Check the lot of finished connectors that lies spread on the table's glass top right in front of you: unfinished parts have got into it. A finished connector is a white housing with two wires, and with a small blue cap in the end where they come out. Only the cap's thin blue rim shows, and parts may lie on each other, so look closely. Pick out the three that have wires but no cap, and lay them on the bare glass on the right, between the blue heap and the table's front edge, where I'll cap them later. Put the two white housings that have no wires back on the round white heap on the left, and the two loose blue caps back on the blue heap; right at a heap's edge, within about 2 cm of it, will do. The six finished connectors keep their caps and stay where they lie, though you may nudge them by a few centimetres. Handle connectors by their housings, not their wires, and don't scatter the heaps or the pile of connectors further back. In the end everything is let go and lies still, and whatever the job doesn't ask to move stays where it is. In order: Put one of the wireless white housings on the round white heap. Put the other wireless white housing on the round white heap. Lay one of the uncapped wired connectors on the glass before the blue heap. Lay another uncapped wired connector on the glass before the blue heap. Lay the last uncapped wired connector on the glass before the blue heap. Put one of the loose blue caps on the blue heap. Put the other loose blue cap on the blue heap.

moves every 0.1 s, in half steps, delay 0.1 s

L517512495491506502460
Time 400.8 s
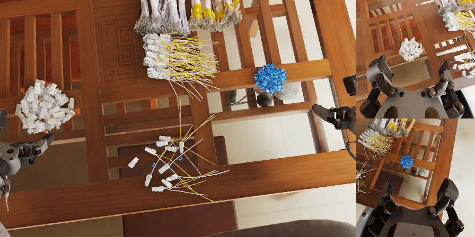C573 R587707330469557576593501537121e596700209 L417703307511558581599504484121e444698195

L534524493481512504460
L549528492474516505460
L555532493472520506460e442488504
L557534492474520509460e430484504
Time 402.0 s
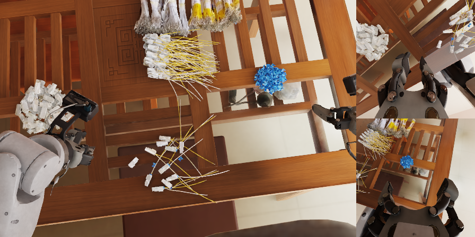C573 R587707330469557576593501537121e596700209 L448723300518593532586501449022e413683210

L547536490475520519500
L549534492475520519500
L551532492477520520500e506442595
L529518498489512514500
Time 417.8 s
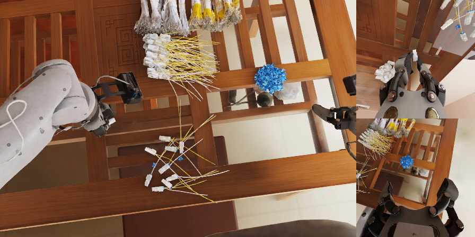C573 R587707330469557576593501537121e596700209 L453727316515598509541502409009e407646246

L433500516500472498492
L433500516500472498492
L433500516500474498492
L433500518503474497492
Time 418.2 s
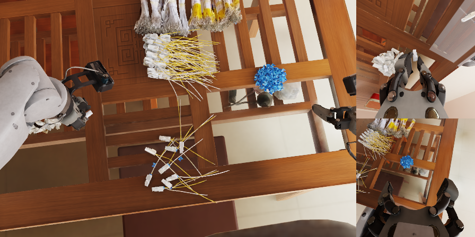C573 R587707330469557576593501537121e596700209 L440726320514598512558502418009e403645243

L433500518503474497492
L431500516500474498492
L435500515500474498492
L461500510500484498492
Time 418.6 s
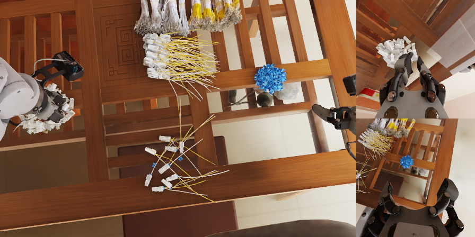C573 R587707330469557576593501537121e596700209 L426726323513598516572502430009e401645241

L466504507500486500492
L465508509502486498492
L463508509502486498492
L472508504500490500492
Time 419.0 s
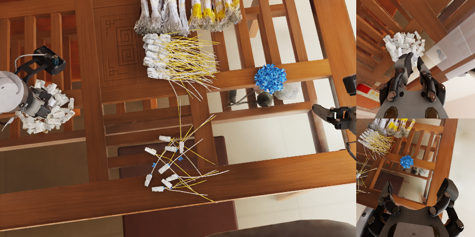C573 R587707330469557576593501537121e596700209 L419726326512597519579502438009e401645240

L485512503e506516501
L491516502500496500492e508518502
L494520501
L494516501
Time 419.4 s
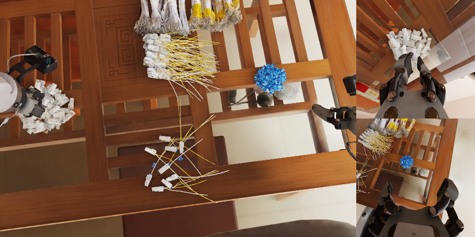C573 R587707330469557576593501537121e596700209 L415728326511597520581503442009e401647240

L494514501498498498492
L494516501
L494516501500498500492
L498510500
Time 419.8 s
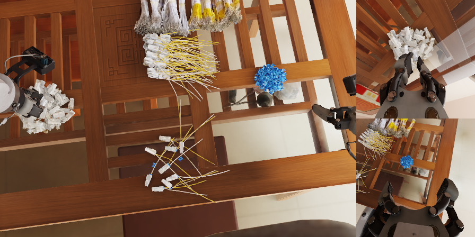C573 R587707330469557576593501537121e596700209 L414731327512597520582502443009e402648241

L498506498500498500514
L500506498498498500512
L500504498498500500509
hold
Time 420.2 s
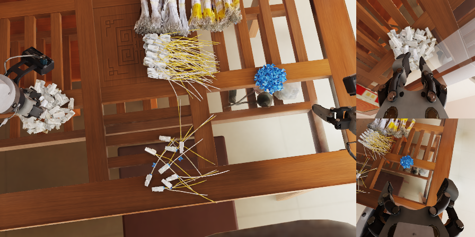C573 R587707330469557576593501537121e596700209 L413731327511597520583502444020e403648241

hold
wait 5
L500482498
L499462496
L488436481502500500520
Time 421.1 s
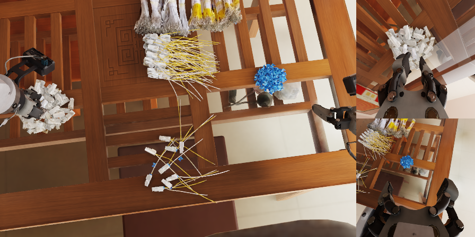C573 R587707330469557576593501537121e596700209 L414730326512598519582501443020e402647240

L481422463502500500520
L478430461502500500512
L483444466
L490470481
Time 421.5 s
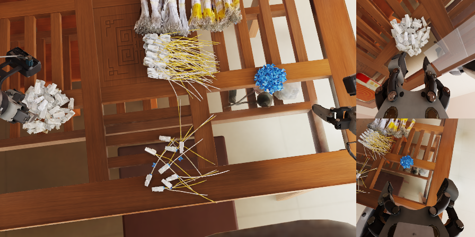C573 R587707330469557576593501537121e596700209 L410717319511598519582501443039e395642233

L497488497
hold
hold
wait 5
R478506495495496497460
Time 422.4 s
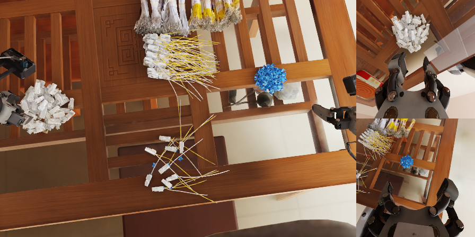C573 R587707330469557576593501537121e596700209 L409714318511597519582502443040e393640230

R459512489489492496460
R441512488487488493460
R435512486487486493460
R431514487485484493460e522492521
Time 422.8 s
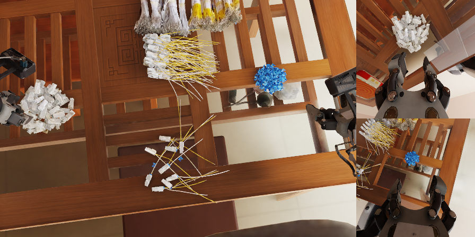C573 R578711327467564569591501542071e596700211 L409714318511597519582502443040e393640230

R433514488486486491460e531490527
R436516484486484489474
R434516484486484489487
R433516486486486491500
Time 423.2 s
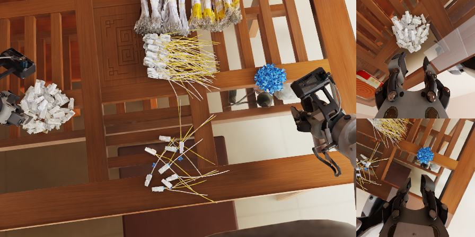C573 R564714324465574558586500552024e599698217 L409714318511597519582502443040e393640230

R431516487486486491500e525484544
R429516487486486491500e532478550
R440518485487484485500
R437516487488484487500
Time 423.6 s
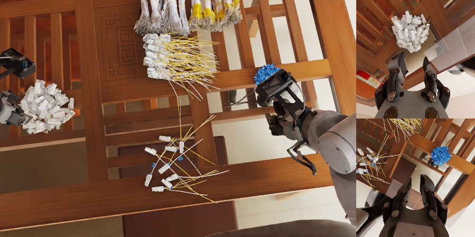C573 R551718321465582546580501560022e601696226 L409714318511597519582502443040e393640230

R431514487488486489500e496484556
R430516485486486489500e516468569
R437518487489484485500
R441516490489486483500
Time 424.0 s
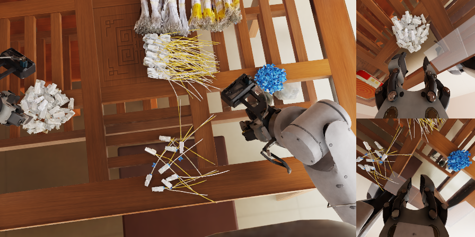C573 R536722317468588534574501567022e601692237 L409714318511597519582502443040e393640230

R437516487489486485500e505450585
R442516492491484484500
R442516492491484484500
R433512488489486485500e464452574
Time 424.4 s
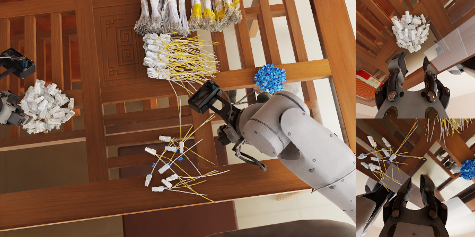C573 R524726314474594523567500574022e599684252 L409714318511597519582502443040e393640230

R433512488491486486500e454450572
R434512492493484486500
R433514490491484484500
R430514485491486484500e424456549
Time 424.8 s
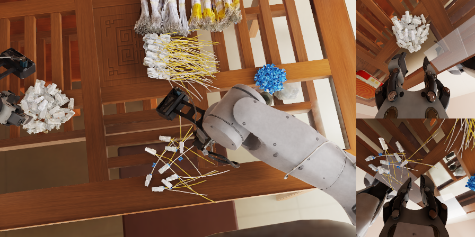C573 R511730310482598513559500581022e590676264 L409714318511597519582502443040e393640230

R431512487493486484500
R431514489493486484500
R432514485493486486500
R455506492496490491500
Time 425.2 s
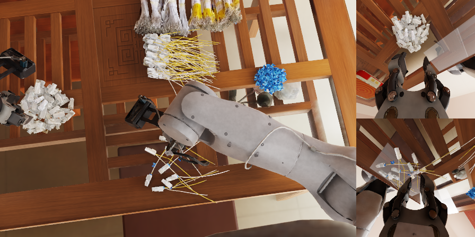C573 R498734307492600505551499586022e574669272 L409714318511597519582502443040e393640230

R463506492497494493500e452468512
R463510492497496493500e451468510
R462508496499494494500
R472506496499496496500
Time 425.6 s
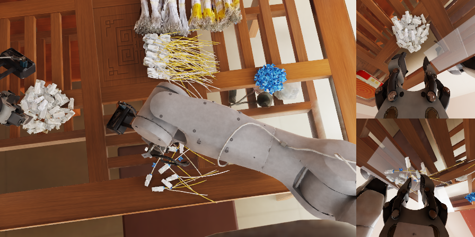C573 R490736306497600502547499588022e563664273 L409714318511597519582502443040e393640230

R477506495
R479506493e478474506
R481506494e480470508
R491502506503496497500
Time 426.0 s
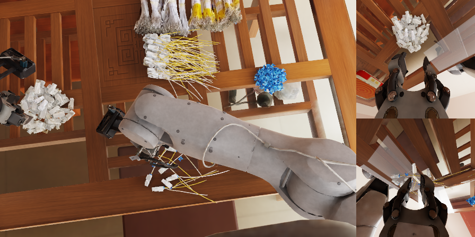C573 R485737304498600501546501589022e557661273 L409714318511597519582502443040e393640230

R487504501
R484504497
R485504495e483482503
R487504495e485478505
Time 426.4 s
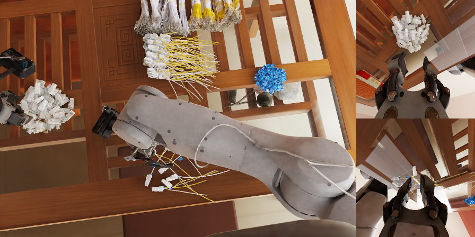C573 R482738304498600501545500589022e554659273 L409714318511597519582502443040e393640230

R497500505
hold
hold
hold
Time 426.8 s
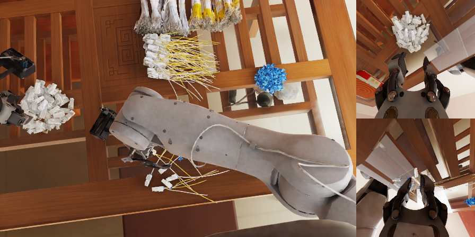C573 R482738304499600501545499589022e552656274 L409714318511597519582502443040e393640230

hold
R500506500
R500510500
R502514498
R502514498500502500500
R502514498e496490501
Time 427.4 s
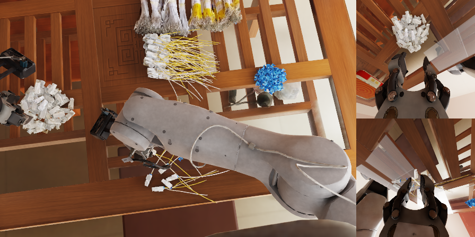C573 R482740304499600501545499589022e552657273 L409714318511597519582502443040e393640230

R502514498e493488503
R503512505
R502514502
R500514500
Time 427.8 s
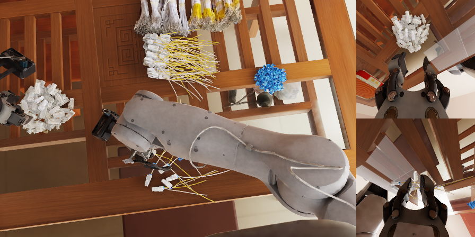C573 R482743304499600502546499589022e551656274 L409714318511597519582502443040e393640230

R500514498
R500514498
R500510498
R500510498e492492500
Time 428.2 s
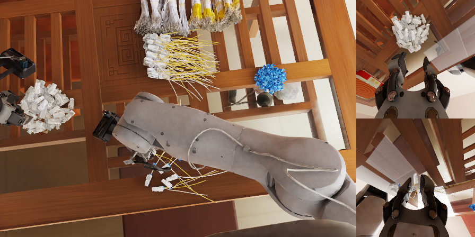C573 R482745304499600502546499589022e550657273 L409714318511597519582502443040e393640230

R500512500e490492500
R500500500500500500500
R500500500
hold
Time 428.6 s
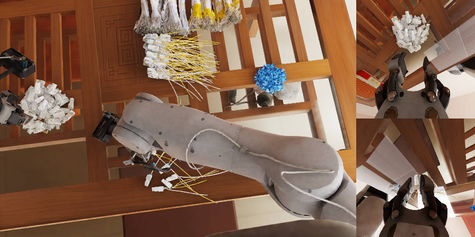C573 R481746304498600501546500589021e549656273 L409714318511597519582502443040e393640230

hold
R503500503500500500478
R507498506500500500478
R505498503500500500490
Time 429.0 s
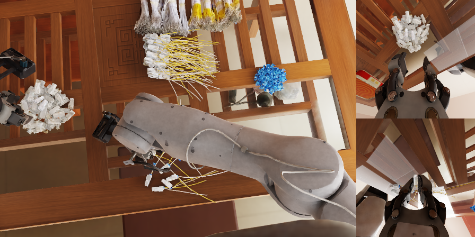C573 R482746304498600501546500589010e550656273 L409714318511597519582502443040e393640230

R502500500500500500491
R500486500500500500491
R500470500500500500491
R500458502
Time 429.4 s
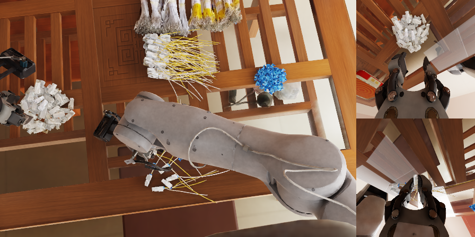C573 R482744304498600501546500589010e551655274 L409714318511597519582502443040e393640230

R500454502
R500472502
R500490502e499486504
Re498490502
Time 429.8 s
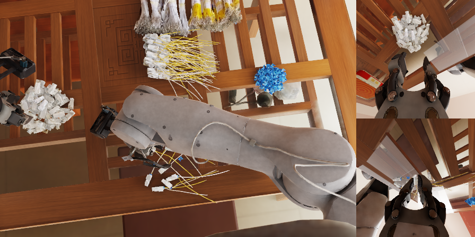C573 R482738304498600501546500589010e552651276 L409714318511597519582502443040e393640230

hold
hold
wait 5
R520490500500498500491
R538478502
